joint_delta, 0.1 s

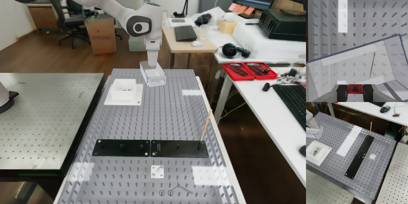R joints 32 59 4 -69 -4 127 68, 619 430 86, -1 0 -100, 24 -97 0, 19. Camera 829 -373 504, -19 75 -63, 97 25 0

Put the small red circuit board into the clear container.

R501504500508496496504493
